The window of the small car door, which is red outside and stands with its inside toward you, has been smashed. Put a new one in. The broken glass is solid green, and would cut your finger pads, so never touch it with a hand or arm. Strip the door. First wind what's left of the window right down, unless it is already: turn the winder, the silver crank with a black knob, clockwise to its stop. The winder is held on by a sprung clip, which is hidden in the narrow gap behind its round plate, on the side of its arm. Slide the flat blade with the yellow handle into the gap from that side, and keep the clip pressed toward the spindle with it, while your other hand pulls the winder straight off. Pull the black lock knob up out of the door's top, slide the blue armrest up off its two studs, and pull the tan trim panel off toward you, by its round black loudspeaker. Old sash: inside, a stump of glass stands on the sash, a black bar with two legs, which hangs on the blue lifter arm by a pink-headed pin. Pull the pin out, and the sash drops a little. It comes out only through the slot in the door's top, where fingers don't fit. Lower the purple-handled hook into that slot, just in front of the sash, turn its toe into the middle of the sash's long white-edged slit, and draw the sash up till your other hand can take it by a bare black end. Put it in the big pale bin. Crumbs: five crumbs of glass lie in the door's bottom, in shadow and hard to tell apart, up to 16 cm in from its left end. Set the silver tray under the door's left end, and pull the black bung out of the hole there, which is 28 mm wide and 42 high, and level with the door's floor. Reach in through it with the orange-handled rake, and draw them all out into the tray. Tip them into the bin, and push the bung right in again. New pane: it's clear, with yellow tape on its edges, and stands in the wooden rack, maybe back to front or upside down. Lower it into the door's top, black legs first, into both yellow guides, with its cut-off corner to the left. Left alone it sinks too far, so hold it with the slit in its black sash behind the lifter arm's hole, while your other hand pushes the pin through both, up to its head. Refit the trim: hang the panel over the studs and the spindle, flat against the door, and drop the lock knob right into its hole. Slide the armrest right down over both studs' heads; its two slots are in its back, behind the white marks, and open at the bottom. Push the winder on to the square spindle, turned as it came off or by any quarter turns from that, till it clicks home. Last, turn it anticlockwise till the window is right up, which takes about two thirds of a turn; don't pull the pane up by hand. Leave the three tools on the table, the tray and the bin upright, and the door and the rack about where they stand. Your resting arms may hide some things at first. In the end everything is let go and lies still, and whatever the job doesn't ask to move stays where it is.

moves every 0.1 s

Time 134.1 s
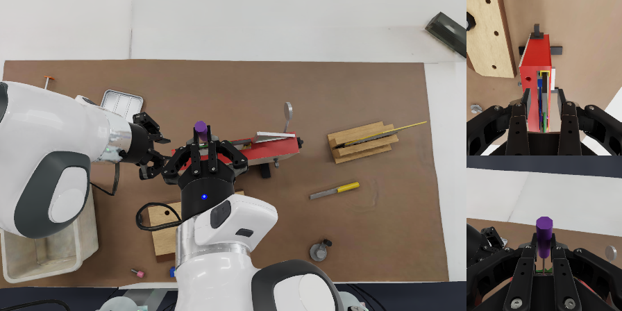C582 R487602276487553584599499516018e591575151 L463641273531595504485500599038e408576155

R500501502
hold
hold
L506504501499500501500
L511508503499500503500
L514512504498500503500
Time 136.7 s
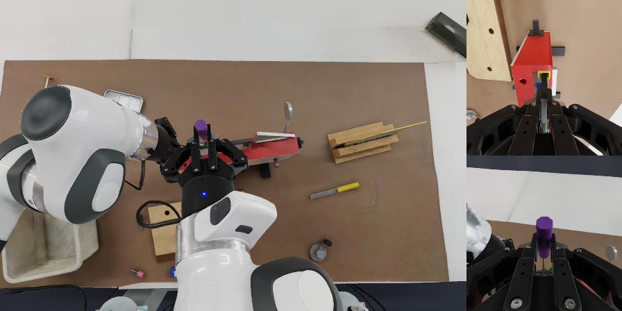C582 R487602277487554583599499516018e590575152 L470651274527596503484502599009e409577160

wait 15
R501500498
R501502497
R502502493
R503502488
R504502484
R505502480
R511500474
R517497468
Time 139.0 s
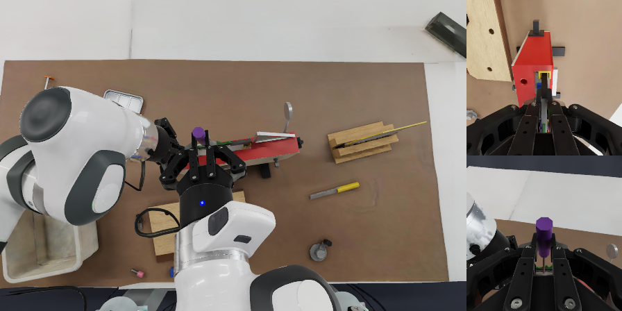C582 R487602273486554583599499517018e591574150 L470650274527596503484502599009e409577160

R522494463 L500493501
R526491459 L500487501
R524491467 L500481501
R521492476 L500477501
R517495485 L499476501
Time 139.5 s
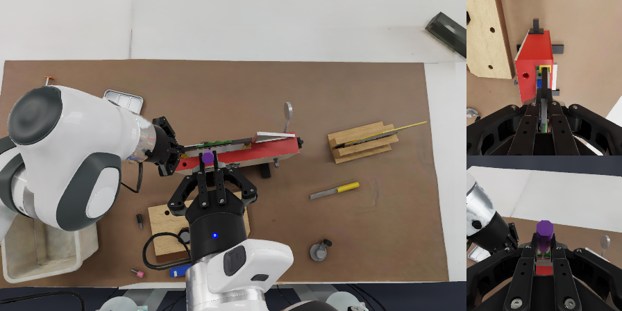C582 R490599264485553583598500518018e597573142 L470646273527596504484500599009e409577158

R513500490 L498475502
R510504494 L493471501
R507508497 L488467501
R503511500 L483464501
R499510502 L479463501
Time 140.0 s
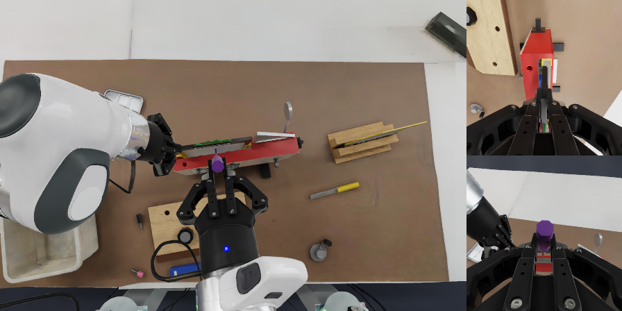C582 R494599262487553584599499516018e599572139 L469639273527596503485501599009e409577158

R498507503 L482470501
R497503503 L486478501
R496500503 L491485501
R496500503 L493489501
R496500503 L493490501
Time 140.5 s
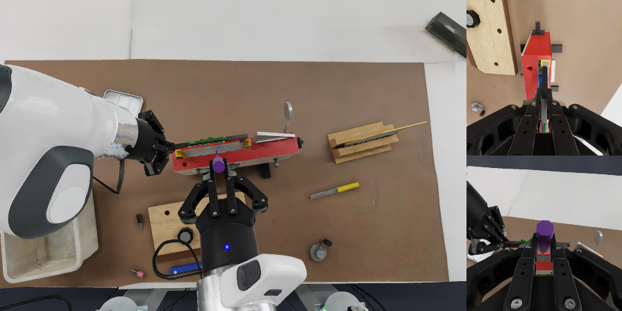C582 R494600262487553584599499516018e599572139 L466635273527596503484501599009e408577157

R496500503 L493489501
R496499503 L494490501
R497498503 L496492502
R498497503 L499496501
R499498502
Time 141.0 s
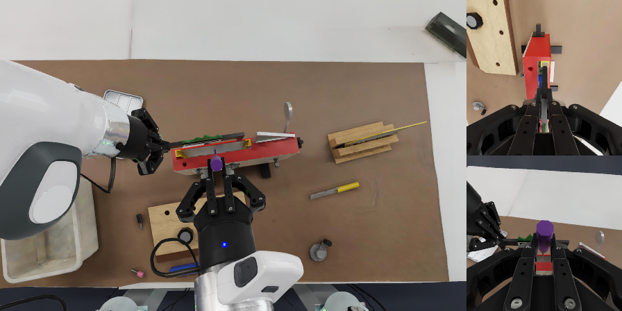C582 R493600262487554583599500516018e599573140 L464631273527596503483502599009e408577158

L502502501
L502502501
L502502501
L502502501
L502502501
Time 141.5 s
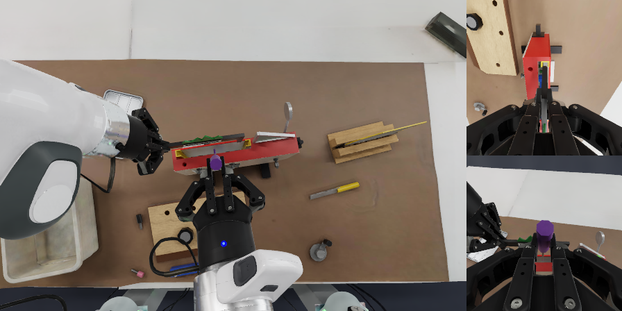C582 R493600263487554583599500516018e598573140 L464632273527596503484502599009e408577158

L502502501
hold
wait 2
L502499500
L502499500
R510509497497498496490 L488498496
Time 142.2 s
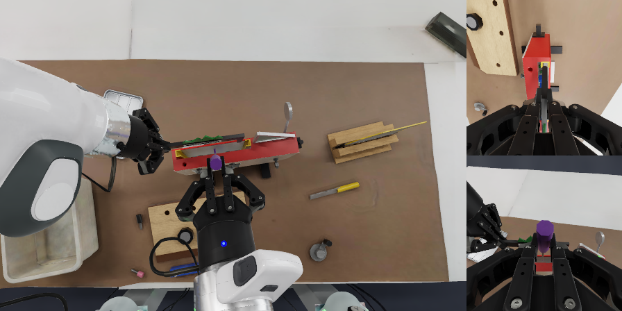C582 R493600263487554583599499516018e599573140 L464632273527596502485502599009e408577158

R520518493494497492490 L475497492
R537535487490494486490 L450497485
R551548480486492481490 L429496476
R563557473483490478490 L413496467501503501491
R570560468482489477490 L407496460502507501491
